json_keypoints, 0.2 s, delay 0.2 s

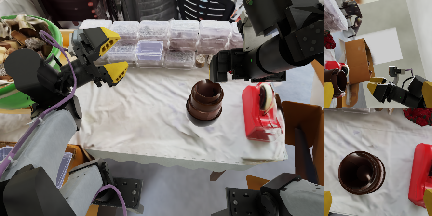R 255 -110 263, 58 11 -81, 13 -99 -3, 92. L 261 179 307, 62 -78 8, -20 -5 98, 88. Camera -75 31 570, 57 9 -82, 10 -99 -4
{"right": {"points": [186.3, -123.1, 360.3, 247.9, -54.7, 265.0, 263.0, -166.0, 261.2]}, "left": {"points": [186.7, 272.0, 297.1, 250.8, 175.9, 360.2, 271.9, 181.3, 254.2]}}

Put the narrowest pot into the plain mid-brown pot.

{"done": true}
